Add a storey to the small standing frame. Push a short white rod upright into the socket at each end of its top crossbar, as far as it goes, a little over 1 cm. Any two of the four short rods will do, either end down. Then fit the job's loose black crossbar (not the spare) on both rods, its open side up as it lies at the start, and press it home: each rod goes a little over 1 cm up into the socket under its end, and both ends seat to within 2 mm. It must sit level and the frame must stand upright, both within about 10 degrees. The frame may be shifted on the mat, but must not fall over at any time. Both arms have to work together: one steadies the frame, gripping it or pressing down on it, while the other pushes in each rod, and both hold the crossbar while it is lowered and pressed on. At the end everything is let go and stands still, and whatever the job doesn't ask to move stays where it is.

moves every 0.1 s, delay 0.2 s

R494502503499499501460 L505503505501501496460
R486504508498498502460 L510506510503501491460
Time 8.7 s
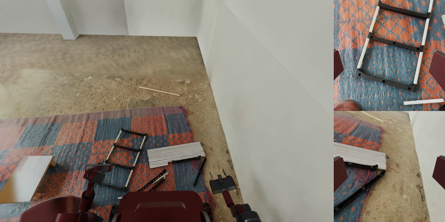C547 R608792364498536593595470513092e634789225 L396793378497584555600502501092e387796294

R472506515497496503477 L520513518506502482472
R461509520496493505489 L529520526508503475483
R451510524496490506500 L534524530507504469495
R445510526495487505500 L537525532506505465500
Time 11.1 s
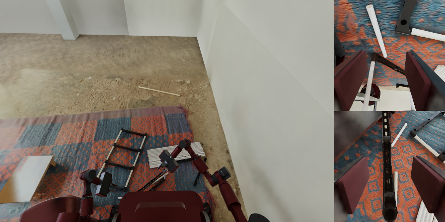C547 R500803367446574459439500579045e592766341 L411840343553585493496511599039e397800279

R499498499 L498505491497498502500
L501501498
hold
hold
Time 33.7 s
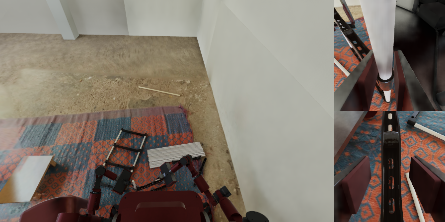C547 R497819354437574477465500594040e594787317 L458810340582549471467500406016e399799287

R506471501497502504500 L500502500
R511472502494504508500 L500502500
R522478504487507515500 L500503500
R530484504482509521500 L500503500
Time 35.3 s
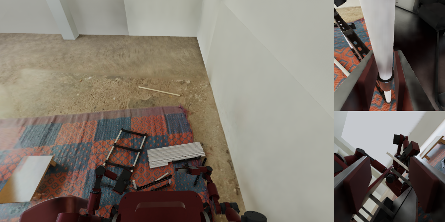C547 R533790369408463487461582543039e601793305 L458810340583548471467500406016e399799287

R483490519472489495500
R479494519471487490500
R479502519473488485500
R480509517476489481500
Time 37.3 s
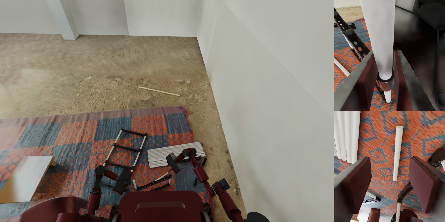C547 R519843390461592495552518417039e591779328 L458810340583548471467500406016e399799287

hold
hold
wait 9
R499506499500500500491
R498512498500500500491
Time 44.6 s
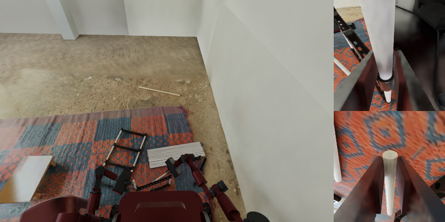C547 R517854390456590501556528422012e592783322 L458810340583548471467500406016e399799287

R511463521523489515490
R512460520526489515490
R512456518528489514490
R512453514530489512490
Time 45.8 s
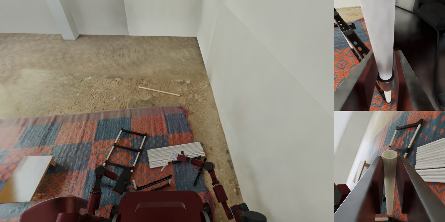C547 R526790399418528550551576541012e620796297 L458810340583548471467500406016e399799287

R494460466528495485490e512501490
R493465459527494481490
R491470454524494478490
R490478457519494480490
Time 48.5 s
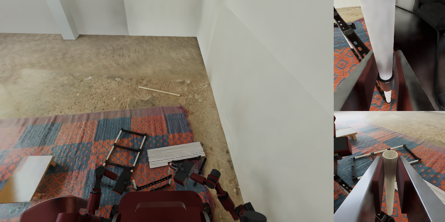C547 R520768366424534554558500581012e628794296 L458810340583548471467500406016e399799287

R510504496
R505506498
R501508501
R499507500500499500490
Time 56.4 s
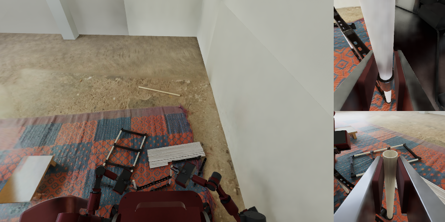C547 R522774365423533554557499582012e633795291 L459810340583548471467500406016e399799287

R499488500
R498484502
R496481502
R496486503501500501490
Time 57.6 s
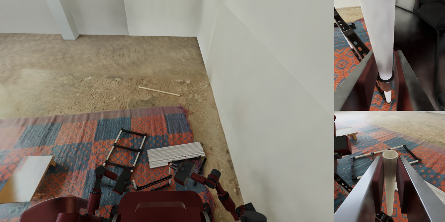C547 R520769366423534554557500582012e629794297 L459810340583548471467500406016e399799287

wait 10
R503501498
R506501496
R507501495
R507502495500501500490
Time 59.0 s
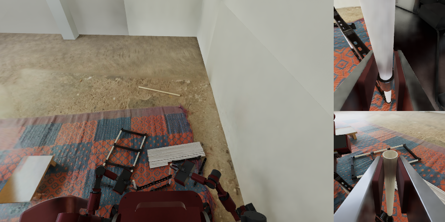C547 R521770365423534554557500582012e630794295 L459810340583548471467500406016e399799287

R504505498
R501508500
R500507500
R499506500500499500490
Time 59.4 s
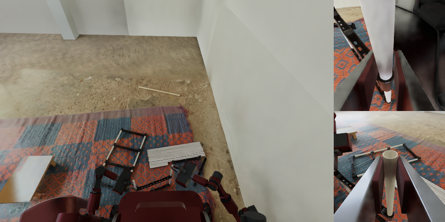C547 R523771364423534555558500581012e632794293 L459810340583548471467500406016e399799287

R499505501
R500505501
R500505500
R499505500500499501490
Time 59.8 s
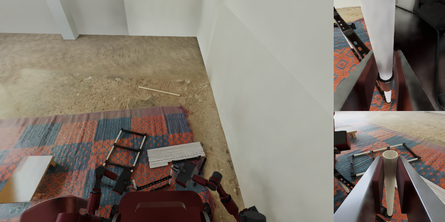C547 R523773365423534554558499582012e634795291 L459810340583548471467500406016e399799287

R500505500
R500506500
R500505500
R500503499
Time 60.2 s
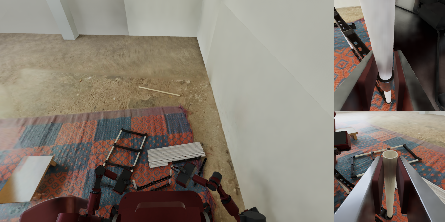C547 R522774365422531554557499582012e635795290 L459810340583548471467500406016e399799287

R500502499
R500502500
R500503499
R500502499
R500502500
R501503499
R501502499
R500502500
R500503499
R500502499
R500502500
R500501500
R500498499
R500493499
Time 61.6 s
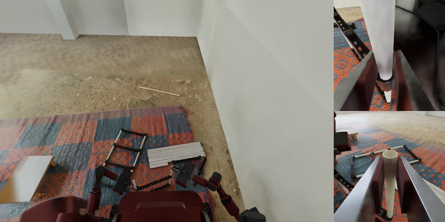C547 R522774365422531554557499582012e634795290 L459810340583548471467500406016e399799287

R500488500
R497483502
R495481503500501499490
R495487503
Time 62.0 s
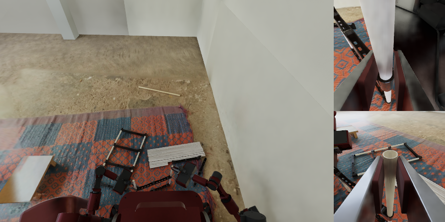C547 R522771365422534553557500582012e633794293 L459810340583548471467500406016e399799287

R495492503
R497500503
R498506502
R499506501500499500490
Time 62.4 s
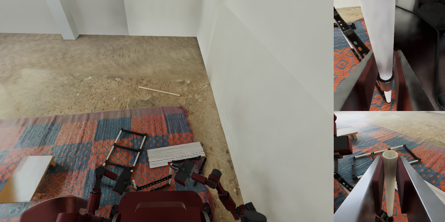C547 R520767366423534554557500582012e629794298 L459810340583548471467500406016e399799287

R499504500
hold
hold
hold
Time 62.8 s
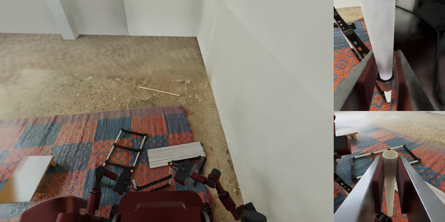C547 R520768367423534554557499582012e630794297 L459810340583548471467500406016e399799287

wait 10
R503501497
R505501495
R506502494500501500490
R506502494
R504504497
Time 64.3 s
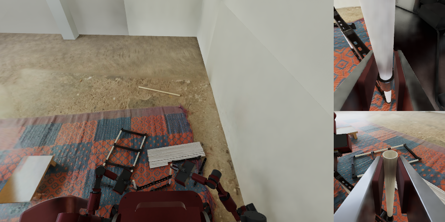C547 R521770364423534554557499582012e631794295 L459810340583548471467500406016e399799287

R501507500
R500507501
R500507501
R499506500
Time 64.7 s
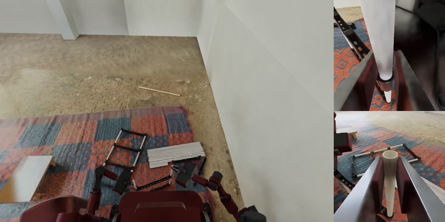C547 R522771364423534554557499582012e633794292 L459810340583548471467500406016e399799287

R499505500500499500490
R500504501
R500504501
R500505500
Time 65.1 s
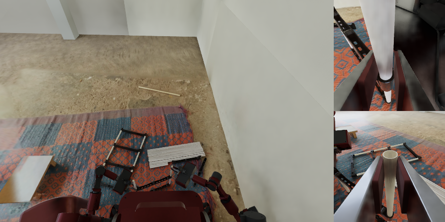C547 R522774365423534554557499582012e633795291 L459810340583548471467500406016e399799287

R500506500
R500504500
hold
hold
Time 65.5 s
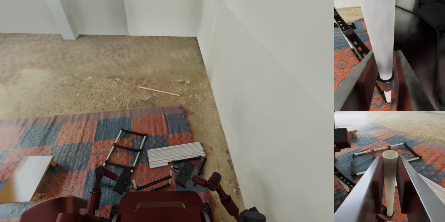C547 R522775364423534554557499582012e634795290 L459810340583548471467500406016e399799287

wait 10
R500502500
R500505500
R500505500
R500505500
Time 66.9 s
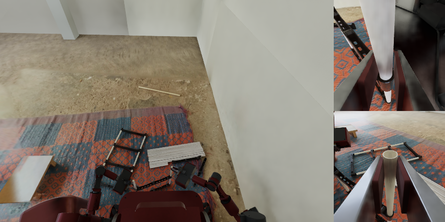C547 R522776365423533554557499582012e634795289 L459810340583548471467500406016e399799287

R500503500
hold
hold
hold
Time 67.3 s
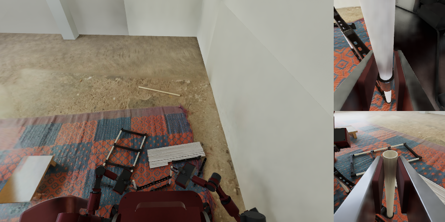C547 R522776365422532554557499582012e635795289 L459810340583548471467501406016e399799287

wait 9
R500501499499499500530
R500501499499500500530
R501501500500500500513
hold
hold
hold
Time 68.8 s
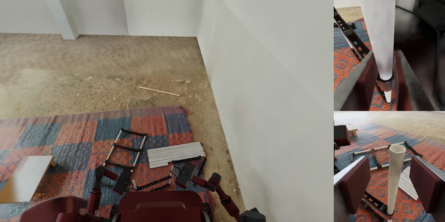C547 R522778364422534553556500583042e635795288 L459810340583548471467501406016e399799287

R503497498
R506493496
R511487492
R517482489
R520489490497503499500 L500499500
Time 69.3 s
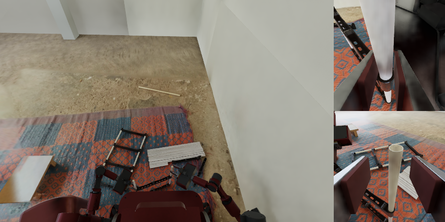C547 R525775362422534553556500583042e637794288 L459810340583548471467501406016e399799287

R522496492494505498500 L500496500
R522515499489509497500 L499492500500500500512
R522534506483513496500 L499489500500500500512
R522546509480517495500 L500489500500500500520
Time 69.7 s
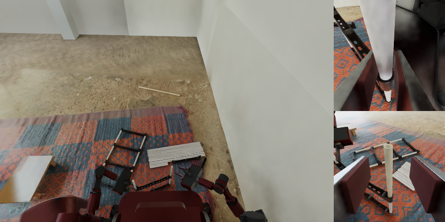C547 R534774360428541556563506577042e639794288 L458810339582549471467500406025e399799287

R522553512478520494500 L501488500501500500518
R523555511477522494500 L500489500
R526554511477523494500 L500490500
R528551509478524493500 L496493502
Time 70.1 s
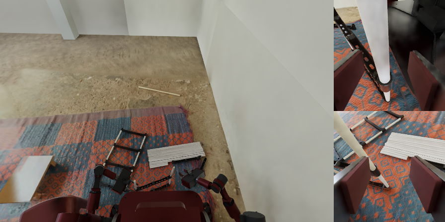C547 R544797365450566556584522549042e630797286 L458805339582550472467500406046e399799289

R531549508480526493500e468506502 L492496503
R533545506482526493500e471505501 L485494505
R536543504483527492500 L479493508
R538539505488527491500 L476486507493500501500
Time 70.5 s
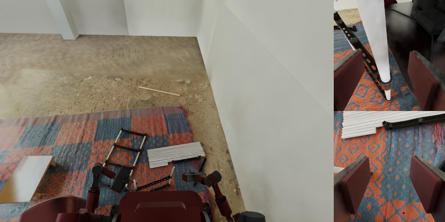C547 R559819368479587546598521505042e618799287 L455802340582550471467501406046e396797292

R540537506491526490500 L476478504488500503500
R538532507495523491500 L483471501483500505500
R535527507499520492500 L489466497477500506500
R525519505500514494500 L493461497472501509500
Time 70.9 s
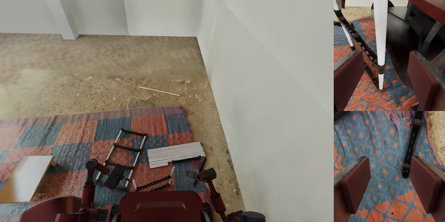C547 R576835371508593535593506463042e612800288 L445793342580547463468481407046e391793301

R515511504501508496500 L496457497469501511500
R506505502501503498500 L498458500471501512500
L499460503473501513500
L500459506473501515500
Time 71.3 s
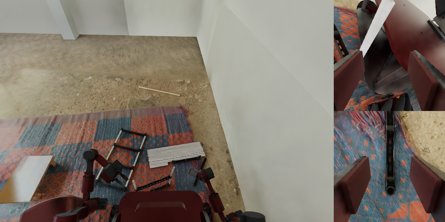C547 R584841373520592534587500450042e611800287 L443776341573538443475437427046e388785315

L502458507472501517500
L504462509474501517500
L506465510476501516500
L511467512476501517500
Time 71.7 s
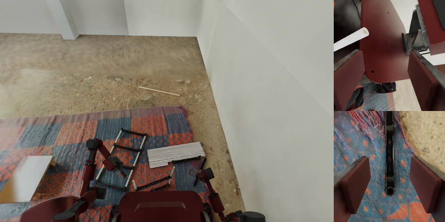C547 R584841373520592534587500450042e611800287 L444759343564527428496408461046e387774328

L515468514475502518500
L516473513479501516500
L516478511483501513500
L512485509487501509500
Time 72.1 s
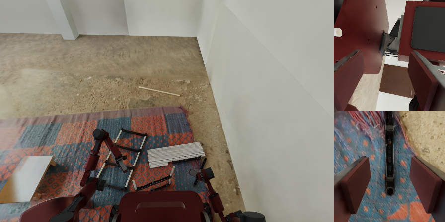C547 R584841373520592534587500450042e611800287 L449746349558515420521402497046e387763338

L509491507491500506500
L504495503496500503500
hold
hold
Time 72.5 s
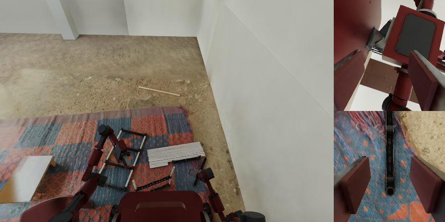C547 R584841373520592534587500450042e611800287 L453741352556509418531406511046e390758342

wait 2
R501506502
R502512503
R504524505
R505534508
